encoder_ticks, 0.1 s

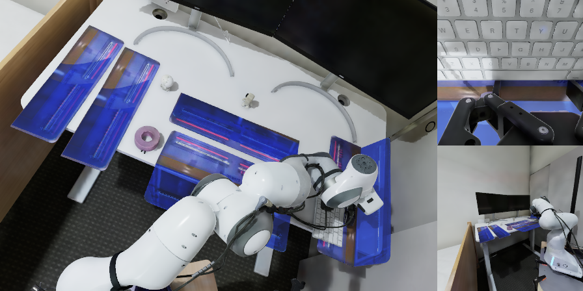R joints -49 59 -37 -65 18 138 39, 213 -831 6, -17 -43 -89, 92 -39 1, 87. Camera -10 -4 994, 42 -31 -85, -14 -95 28
1487,2720,1628,1306,2250,3616,2490,87

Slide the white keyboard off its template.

1513,2692,1620,1255,2245,3619,2496,87
